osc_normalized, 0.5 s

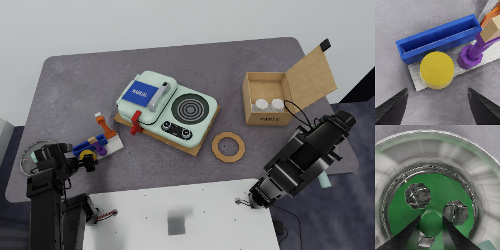R 162 -544 75, 18 -28 -94, -83 -56 1, 23. L 182 331 93, 57 3 -82, 4 -100 0, 65. Camera -146 -44 865, 50 -3 -87, -9 -100 -1

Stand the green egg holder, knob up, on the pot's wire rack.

[0.002, -0.004, -0.015, 0.007, -0.001, -0.008, 0.12, 0.000, 0.000, 0.000, 0.000, 0.000, 0.000, -0.50]
